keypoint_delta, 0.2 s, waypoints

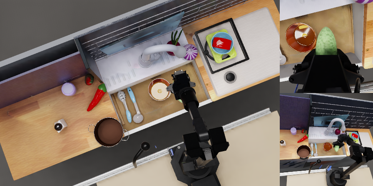R 133 1256 119, 6 99 -8, 99 -5 16, 43. Camera 1278, -1 100 8, 100 1 0

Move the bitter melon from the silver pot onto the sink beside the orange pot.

R518543512516500497491500495
